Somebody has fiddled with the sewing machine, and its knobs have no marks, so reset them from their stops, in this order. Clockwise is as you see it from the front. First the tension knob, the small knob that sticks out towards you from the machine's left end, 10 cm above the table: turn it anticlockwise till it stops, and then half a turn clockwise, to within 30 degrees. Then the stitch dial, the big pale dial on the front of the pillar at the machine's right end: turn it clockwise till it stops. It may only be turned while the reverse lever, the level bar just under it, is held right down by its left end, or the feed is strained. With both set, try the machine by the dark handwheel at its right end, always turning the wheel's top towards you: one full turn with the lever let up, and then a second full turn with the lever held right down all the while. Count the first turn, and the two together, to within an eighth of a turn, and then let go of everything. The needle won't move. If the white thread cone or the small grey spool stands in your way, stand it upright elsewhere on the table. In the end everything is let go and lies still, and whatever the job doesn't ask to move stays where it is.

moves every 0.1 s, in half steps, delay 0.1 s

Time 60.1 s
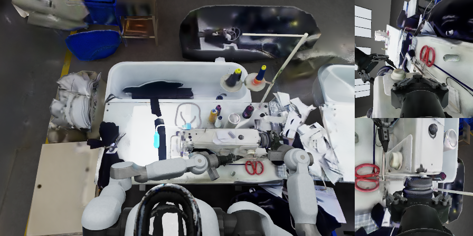C567 R612820357488582557498443582092e614756224 L584832335586547523458588479000e432778300

R499500498503500501492
R500498500503500501492
R499500498504500500492
R500500500508500499492
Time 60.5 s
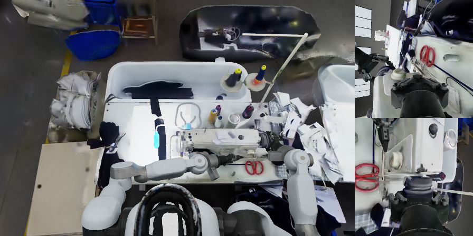C567 R612820357488581558498441581082e613756223 L584832335586547523458588479000e432778300

R499502498513500501492
R497500499520500501492
R499502498524500501492
R499502498528500500495
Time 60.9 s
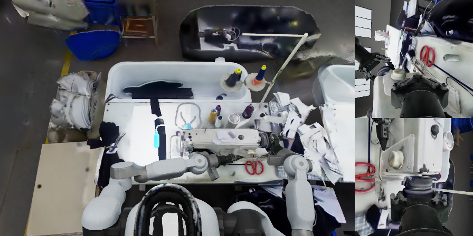C567 R612820358488573567498432574076e609758218 L584832335586547523458588479000e432778300

R499502498532500500495
R499502498535500501506
R501502497537500501500
R501504497537500501500
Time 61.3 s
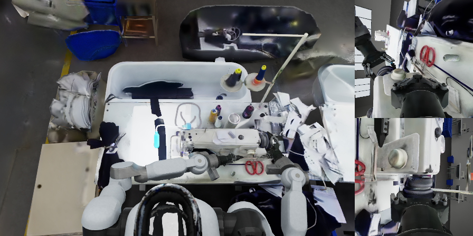C567 R612818359488554583497416554076e600762210 L584832335586547523458588479000e432778300

R501504497535502501500
R501504497535502501500
R501504497536500503500
R501506497536500503500
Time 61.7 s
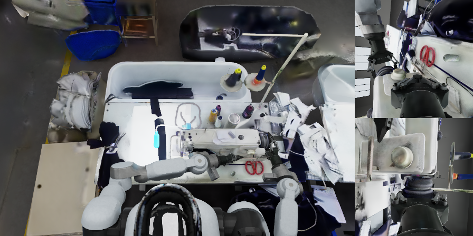C567 R612816360488528595497404528076e591768207 L584832335586547523458588479000e432778300

R501506497535502501500
R501508497535502501500e492522529
R501506497535500501500e500522539
R501508497533498502500
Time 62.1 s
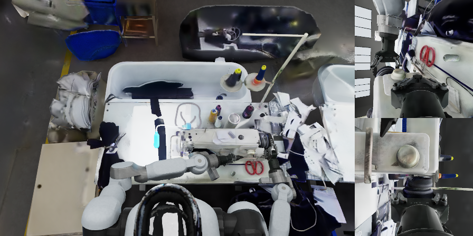C567 R612814361488500599498400500076e587773212 L584832335586547523458588479000e432778300

R501506497530500501500
R504506499529502502500
R503506497522502502500
R503506497518500502500
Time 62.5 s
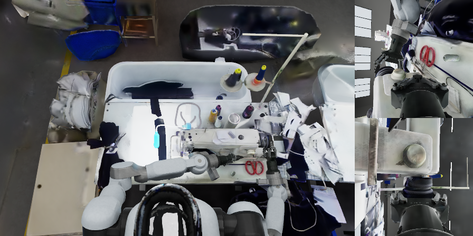C567 R612812361488477596498403476076e586778222 L584832335586547523458588479000e432778300

R503506497511500500500
R503506497507502502500
R502502495503502501526
R502500495500502500526e506496498
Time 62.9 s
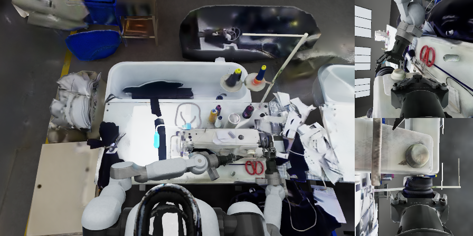C567 R612812361488469594498405468079e586780226 L584832335586547523458588479000e432778300

R500498494485500500519
R497498497468498500506
R496490495453498501500
R493490498442498501500
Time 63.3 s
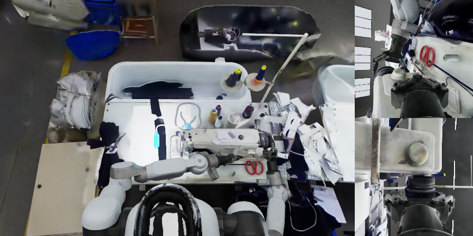C567 R613815361489488599498401487101e588775218 L584832335586547523458588479000e432778300

R488486498439496498500
R489488500441496497500e554434464
R492488501441498497500
R489494500439496498500
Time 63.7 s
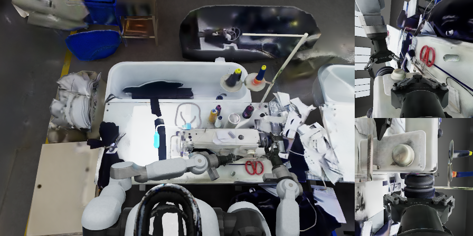C567 R613818360489535593500406535101e597763208 L584832335586547523458588479000e432778300

R489494500440496500500
R496498500439498498500
R497496499452496497495
R497498497463496498495
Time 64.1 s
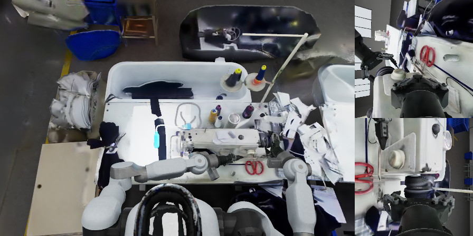C567 R612820357488574567500433574101e612754217 L584832335586547523458588479000e432778300

R500504496480500499492
R503498503497500499492
R501504497500500500492
R502504499500500500492
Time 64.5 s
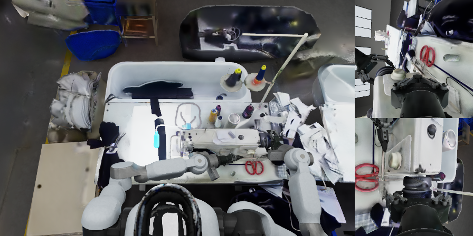C567 R612820357489581557498443582092e618750224 L584832335586547523458588479000e432778300

R500504500500500500492
R502502499500500500492
R500500500500500500492
R501500502500500500492
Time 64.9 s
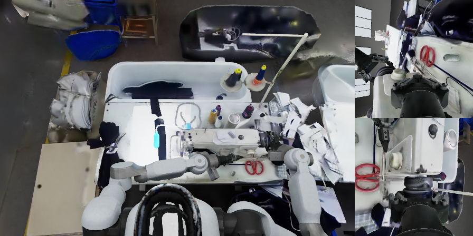C567 R612820357488582556498443582082e618750224 L584832335586547523458588479000e432778300

R501500502500500500492
R500500500500500500492
R500500500500500500492
R500498500500500500495
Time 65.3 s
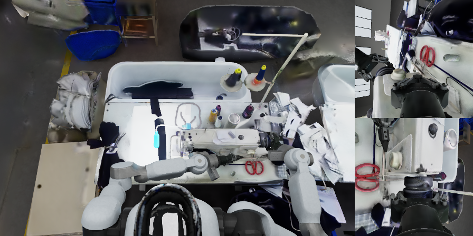C567 R612820357489582556498443582076e618751224 L584832335586547523458588479000e432778300

R500500500504500500495
R499502498506500500506
R499502498513500499500
R499502498517500500500
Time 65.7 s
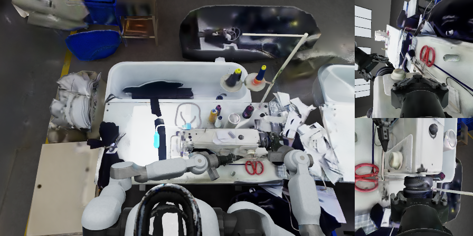C567 R612820357489579560498440580076e616751222 L584832335586547523458588479000e432778300

R499502498524500501500
R499502498529500502500
R501502497532500500500
R501502497535502501500
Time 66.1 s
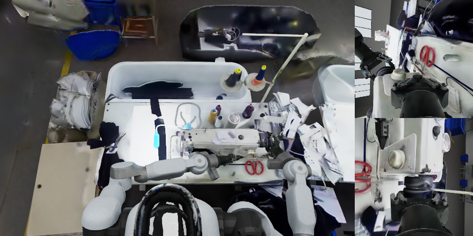C567 R612819358488566574498425566076e609755214 L584832335586547523458588479000e432778300

R501504497535502501500
R499504498535502501500
R501504497535500501500
R501504497535500501500
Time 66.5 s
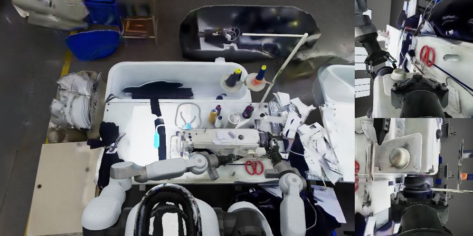C567 R612817359488542590497409542076e599761207 L584832335586547523458588479000e432778300

R501506497535502501500
R502506499535502501500
R502506499535500501500
R502508499535500501500
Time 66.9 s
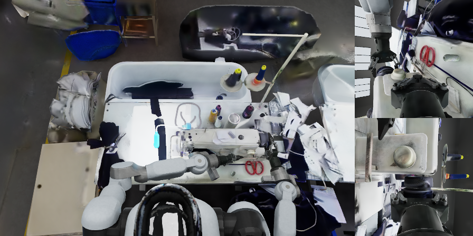C567 R612815360488515598497401515076e592768209 L584832335586547523458588479000e432778300

R502506499535502501500
R502508499535502501500
R502506499531500503500
R502506499527500502500e499526552
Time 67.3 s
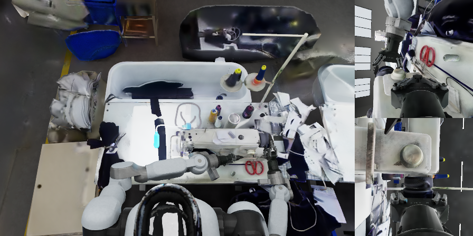C567 R612813360488487598497401486076e588775217 L584832335586547523458588479000e432778300

R502506499522500502500
R502506499517500500500
R502506499511502500500
R502506499506502500500
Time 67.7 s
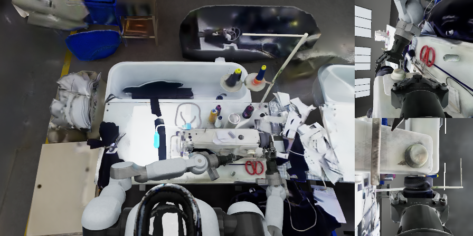C567 R612812360487470595498405470076e588779225 L584832335586547523458588479000e432778300

R501502497503500501526
R501500497500500500526
R501498497483500500519
R500498500466500501506
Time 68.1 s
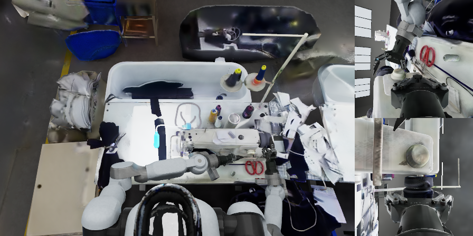C567 R612813360488471595499404471099e588778225 L584832335586547523458588479000e432778300

R497490499452500499500
R493492503442498499500
R490488502439496498500
R491488504439496498500
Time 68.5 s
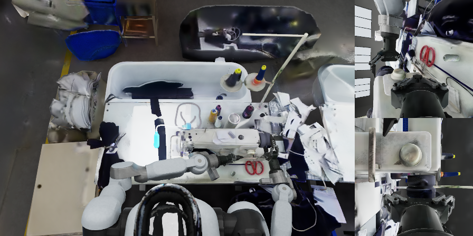C567 R613817360489511599500401511101e592769211 L584832335586547523458588479000e432778300

R490492502439498498500
R490494502438498496500
R490496502439496498500e587444547
R494496500439496498500e596442574
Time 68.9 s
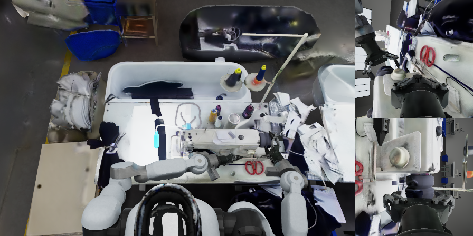C567 R613819358489557582500418557101e604758210 L584832335586547523458588479000e432778300

R497500497449496496495
R495502493461496498495
R495506493478498500492
R503498503495500498492
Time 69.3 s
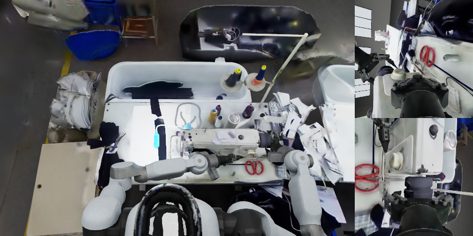C567 R612820357488581558498442581097e618749223 L584832335586547523458588479000e432778300

R501504497498500501492
R499502498500500500492
R502502499500500500492
R500500500500500500492
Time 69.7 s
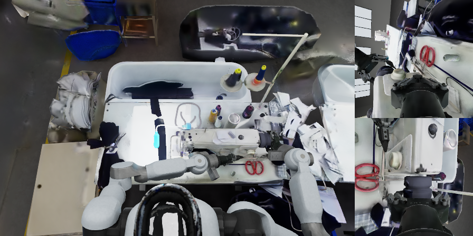C567 R612820357488581557498443582087e619749224 L584832335586547523458588479000e432778300

R500500500500500500492
R499500498500500500492
R499500498500500500492
R500500500500500500492
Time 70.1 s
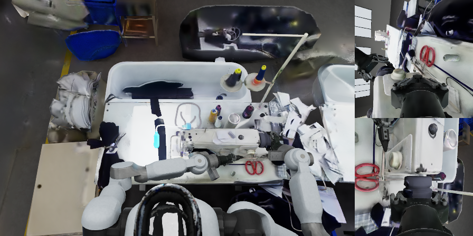C567 R612820357488582557498443582077e619749224 L584832335586547523458588479000e432778300

R498500501500500500492
R498500501500500500495
R500500500503500501495
R499500498506500500506
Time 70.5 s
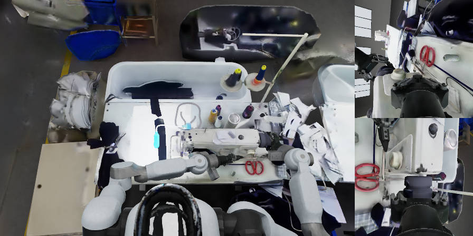C567 R612820357488581557498443582076e619749224 L584832335586547523458588479000e432778300

R499502498513500499500
R499502498517500500500
R499502498524500501500
R499502498529500502500
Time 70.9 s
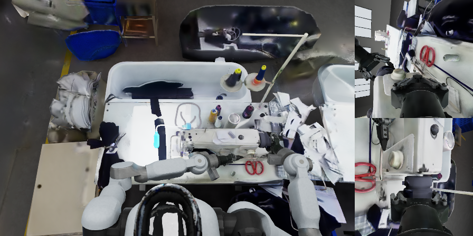C567 R612820357488574566498434575076e615751218 L584832335586547523458588479000e432778300

R499502498532500500500
R499504498535500501500
R499504498537500501500
R501504497535502501500
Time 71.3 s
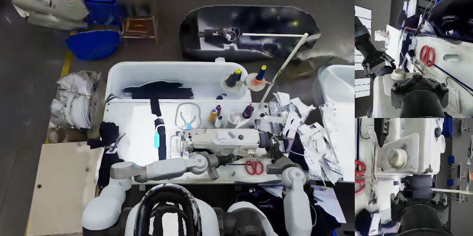C567 R612818359488555583498416555076e605757210 L584832335586547523458588479000e432778300

R501504497535500501500
R499504498535500501500
R501506497535500501500
R502506499535500501500
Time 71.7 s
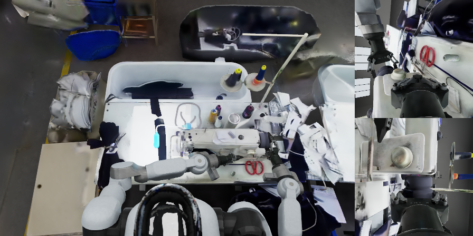C567 R612816360488529595497404529076e597763207 L584832335586547523458588479000e432778300

R502506499535500501500
R502506499535502501500
R502508499535502501500
R502506499535500501500
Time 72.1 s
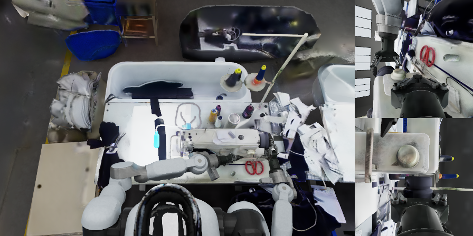C567 R612814360488501599497400501076e591770212 L584832335586547523458588479000e432778300

R502506499531500503500
R502506499529500502500
R502506499522500502500
R502506499518500502500
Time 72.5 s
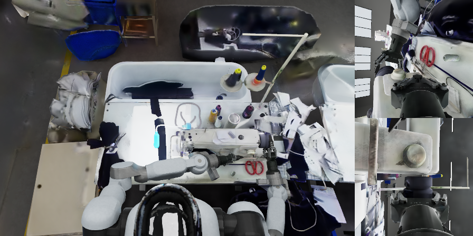C567 R612812360488477596498403476076e588777221 L584832335586547523458588479000e432778300

R502504499511500500500
R502504499507502502500
R501502497504502500526
R501500497500500500526
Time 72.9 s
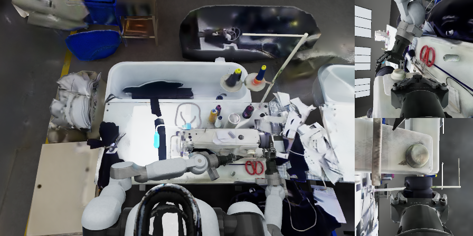C567 R612812360488468594498405468079e587779226 L584832335586547523458588479000e432778300

R501500497483500500519
R501498497466500501506
R497492497452498499500
R494492500442496499500
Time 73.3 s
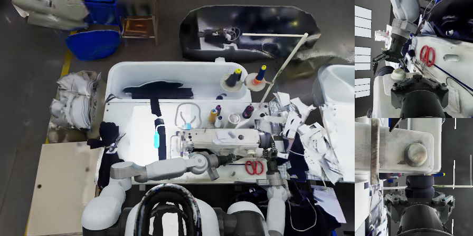C567 R613815360490487599499401487101e589775218 L584832335586547523458588479000e432778300

R490490502439496498500e549426438
R490490502439496498500e560430466
R487494501439496498500
R490496502439496498500
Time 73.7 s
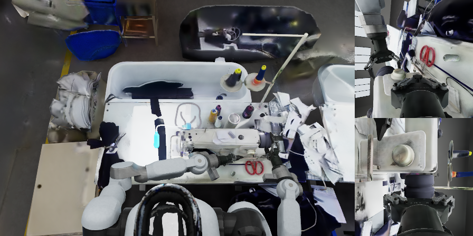C567 R613818360489535593500406535101e599761208 L584832335586547523458588479000e432778300

R491498499437496499500
R496498500439498498500
R497496499450498498495
R496502495461496498495
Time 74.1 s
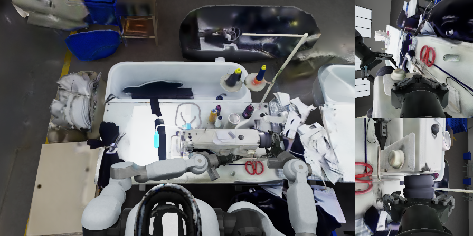C567 R612820357489573567500432574101e613752217 L584832335586547523458588479000e432778300

R499504496480498497492
R503502503495498498492
R501506497498500501492
R504502499500500500492
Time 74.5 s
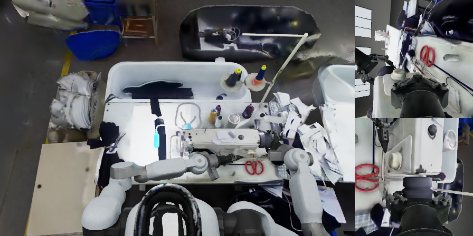C567 R612820357488581557498443582092e619748224 L584832335586547523458588479000e432778300

R502500499500500500492
R502500499500500500492
R502502499500500500492
R502502499500500500492
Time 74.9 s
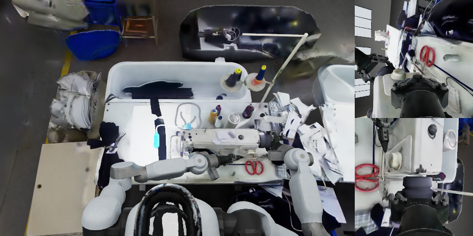C567 R612820357488581557498443582082e619748224 L584832335586547523458588479000e432778300

R502500499500500500492
R500500500500500500492
R500500500500500500492
R500500500500500500495
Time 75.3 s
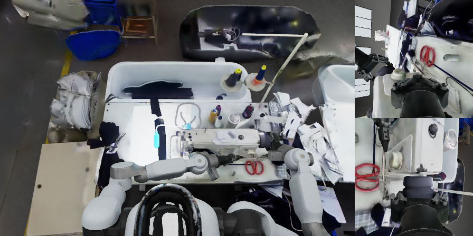C567 R612820357488582557498443582076e619748224 L584832335586547523458588479000e432778300

R500500500504500499495
R499500498506500500506
R499500498513500499500
R499502498517500500500
